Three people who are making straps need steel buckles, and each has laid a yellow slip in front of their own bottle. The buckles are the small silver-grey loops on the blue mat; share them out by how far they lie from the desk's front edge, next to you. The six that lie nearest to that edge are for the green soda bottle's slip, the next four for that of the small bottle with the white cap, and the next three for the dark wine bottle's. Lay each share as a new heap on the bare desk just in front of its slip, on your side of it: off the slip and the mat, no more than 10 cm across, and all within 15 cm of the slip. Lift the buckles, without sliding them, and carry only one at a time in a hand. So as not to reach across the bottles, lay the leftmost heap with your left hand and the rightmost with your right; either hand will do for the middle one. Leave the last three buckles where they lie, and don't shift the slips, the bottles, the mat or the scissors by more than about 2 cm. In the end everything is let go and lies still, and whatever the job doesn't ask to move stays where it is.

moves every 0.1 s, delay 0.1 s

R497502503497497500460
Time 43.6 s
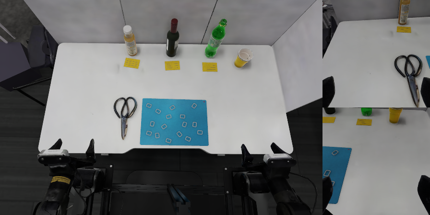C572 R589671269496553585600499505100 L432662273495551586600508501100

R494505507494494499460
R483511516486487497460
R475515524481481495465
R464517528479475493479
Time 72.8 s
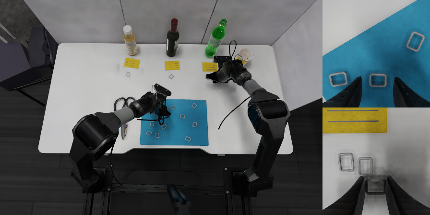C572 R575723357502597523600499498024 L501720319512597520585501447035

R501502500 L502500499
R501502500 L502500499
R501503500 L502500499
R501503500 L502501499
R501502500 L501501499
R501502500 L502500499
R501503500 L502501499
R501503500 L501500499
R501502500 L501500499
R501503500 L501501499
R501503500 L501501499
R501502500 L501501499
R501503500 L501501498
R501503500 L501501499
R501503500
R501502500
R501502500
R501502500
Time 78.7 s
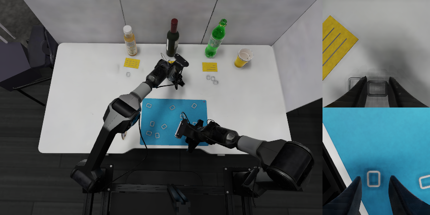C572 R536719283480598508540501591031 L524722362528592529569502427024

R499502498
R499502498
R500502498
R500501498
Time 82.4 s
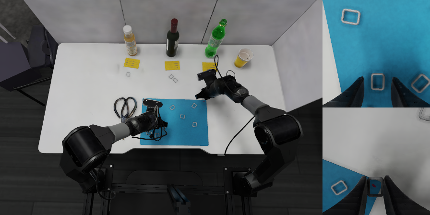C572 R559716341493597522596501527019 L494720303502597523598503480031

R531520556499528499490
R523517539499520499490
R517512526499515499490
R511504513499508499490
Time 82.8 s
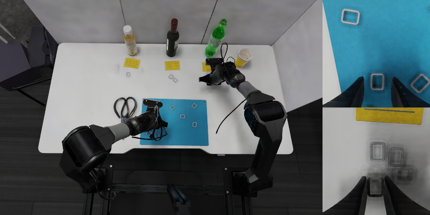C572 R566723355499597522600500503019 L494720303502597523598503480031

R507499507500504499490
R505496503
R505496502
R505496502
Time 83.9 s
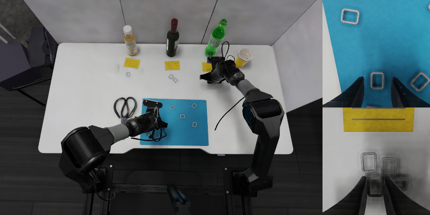C572 R568724357500598522600500499019 L494719303503597524598503479031

R501498500
R501498500
R501498500
R501498500
R501498500
R501498500
R501498500
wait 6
R500502501 L500508500
R500506501 L499515500
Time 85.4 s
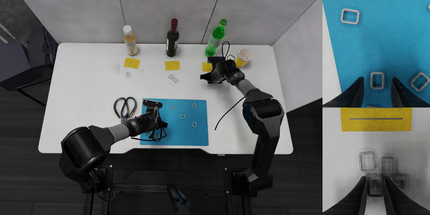C572 R568724357501598522600499498019 L494720303503597524598502479031

R499508501 L499521500
R499509501 L498524500
R499508501500500500514 L498521500
R499508500500500500507 L498516500
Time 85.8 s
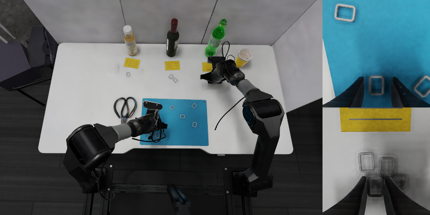C572 R568724357501598522600499498020 L494725303504597525598502479031

R499505500 L498509500499500501492
R499503500 L498504500499500501492
R499495500 L499504500499501500483
R498487500 L501504500499501500486
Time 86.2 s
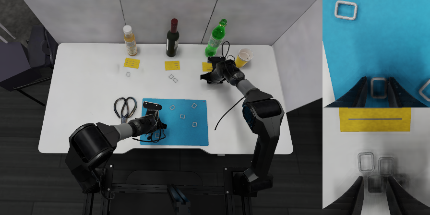C572 R568724357501598522600499498026 L493726303502597525598503479021

R496481497 L503503500499501499492
R493477495 L503502500499501499492
R488479490500499501506 L503501500500501499492
R481482484500499501506 L503500500
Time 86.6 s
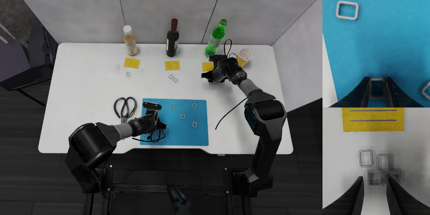C572 R568718356502598522600499497028 L493726303502597525597504478018

R470488472499498500500 L503493500
R463493462499497500500 L503486499
R452498450499496500500 L499477507499499499490
R444500444500496500500 L495470516
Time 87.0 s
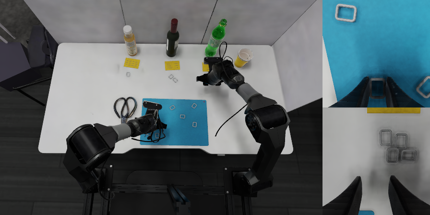C572 R558714345502598521600498500031 L494723303504597525597502477018

R439501442501496501500 L485471537499497501490
R438501441502496501500 L475474555499495501490
R439501440502496501500 L468483569499494501490
R439501440501496501500 L466491574499494501490
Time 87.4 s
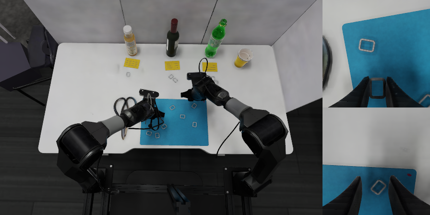C572 R540713328502598521600497504031 L490714316504596526598501481018

R439502440501496502500 L465500575498494501490
R440502439501496501500 L465504575497494501490
R441507437500496501500 L465510575497494501490
R443512436500496500500 L465516575498494500490
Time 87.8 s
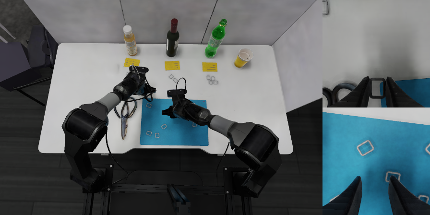C572 R517712306498597524599499510031 L478713346501597526600502490018

R449518443499497499500 L468521566498495500490
R456521450499497498500 L472524557498496500490
R470518464 L480521539497497500490
R480515475 L487517526497498500490
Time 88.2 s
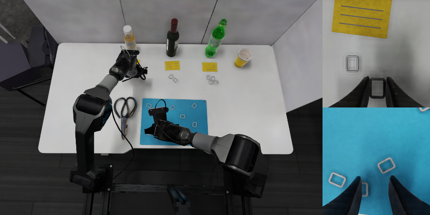C572 R501717290497597523599500514031 L468721367499597525600502497018

R491510487 L494510512
R497508494 L498505505
R500506497 L499502501
R500506497
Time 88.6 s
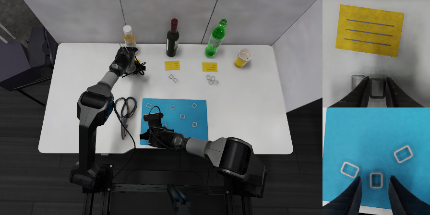C572 R498718287497597524599499514031 L467723370498597524600503497018

R500506497 L499502500
R500506497 L499502500
R501506497 L499502500
R501506497 L499502500
R501505497 L499502500
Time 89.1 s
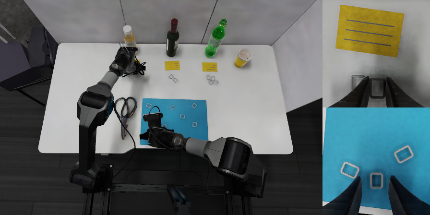C572 R498718287498597523599499514031 L467723370498597524600502497018

R500504497 L499502500
R500504497
R500504498
R500504498
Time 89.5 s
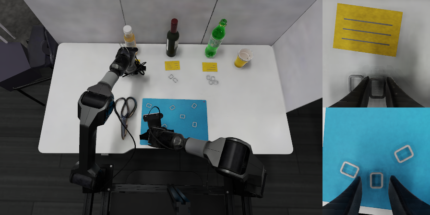C572 R498719287498597523599499514031 L467723370499597523600502497018

R501503498
R501503498
R500503498
R501503498
R501503498
R500503498
R500503498
R500503498
R500504498
R501504498
R501503498
R500502498
R500503498
R501510498 L500504500
R501518498 L499508500
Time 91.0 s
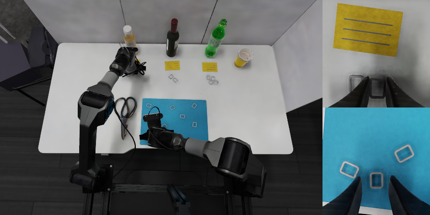C572 R498719287498597523599498514031 L467723370499597523600502497018

R501524498 L500509500
R501526497 L500509501
R501521498 L500506500501500500514
R500516498 L500504500501500500507
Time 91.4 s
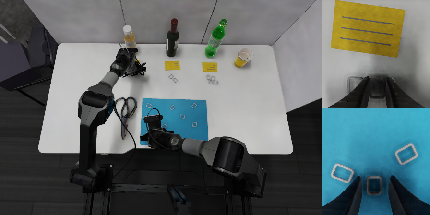C572 R499726287500597523599497514031 L467725370499597523600502497022

R500509498500499501492 L500500500
R500506498500499501492 L500497500
R501506498500499500483 L500492500
R503505499500500499487 L500487500
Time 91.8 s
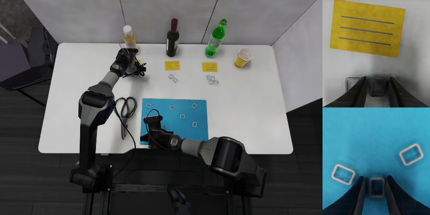C572 R498726287498597524599498514019 L467726370499597523600502497025

R503504499500500499493 L500483499
R503504499499500499493 L501480499
R503503498499499500493 L502479499501501499506
R502501498 L503480497501502499506
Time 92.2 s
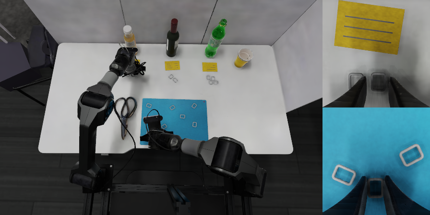C572 R498726287498597524599498514019 L467723369499598522600502497026

R502495498 L505482494501503500500
R503488498 L507483491501504500500
R508478505 L509487486501505500500
R513471511499501500490 L512489481500507500500
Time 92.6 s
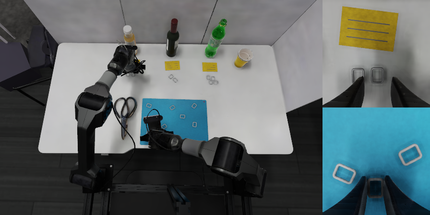C572 R498724287498597524599498514019 L467717368500597523600502495030

R526471527499502500490 L517491478500509500500
R538474542500503500490 L520492476501510499500
R549483553499503499490 L524494471502512499500
R555491557499503499490 L526495466502514499500
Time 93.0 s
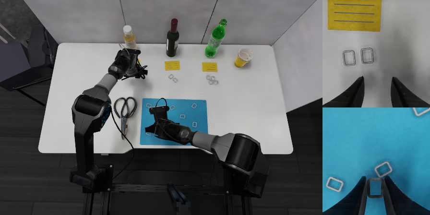C572 R508714299498597525599499511019 L472715359502598521599502484030

R556497557499503499490 L530496460502516499500
R554499557499503500490 L533496455502518499500
R552499558500503501490 L538496447502521499500
R550498559500502502490 L542497442502523499500
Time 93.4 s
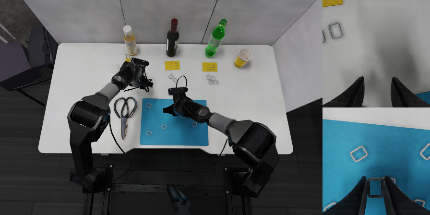C572 R526714316503597522600496506019 L480715346505598521595502468030

R547498562501502503490 L544497436502525499500
R547501562501502502490 L546498434502526498500
R549510561500502502490 L546503432502526498500
R550516560500502501490 L546507432502526498500
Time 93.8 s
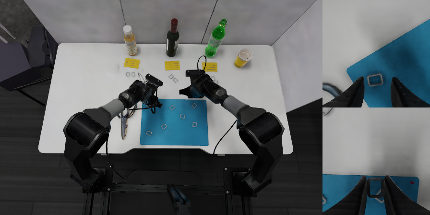C572 R546714339502597523600498501019 L495714321512598518580501440030

R545522552499502501490 L540511438502523499500
R540525545 L535513446501521499500
R528522531499501501490 L525510462501515499500
R517517520 L517508474502510498500
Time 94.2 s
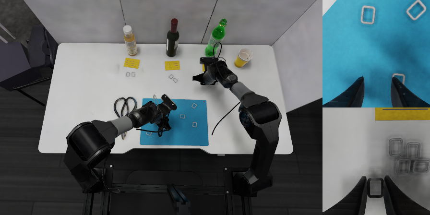C572 R560720354502597523600498498019 L506718304516598515565501424030

R506509510 L509505487501505499500
R501504505 L503503493
R499502502 L501502497
L500502497
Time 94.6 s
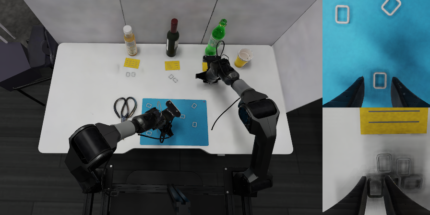C572 R563723358502597523600499497019 L509719300518597514560500420030

L500502497
L500502497
L500502498
L500502498
L500501498
L500501498
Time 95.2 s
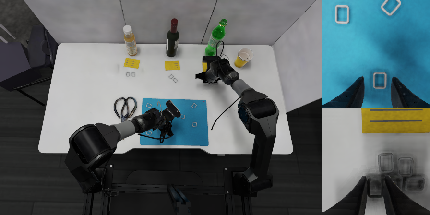C572 R562724358501598522600499498019 L509719300518597514560500420030

L500502498
L500502498
L500501498
L500501498
L500502498
L500502498
L500502498
L500501498
L500501498
L500501498
L500501498
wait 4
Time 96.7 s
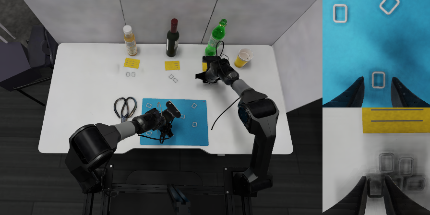C572 R562724358501598522600499498019 L509719299518597514560500420030

hold
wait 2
R500504500 L500508500
R500508500 L500516500
R500509500 L500522500
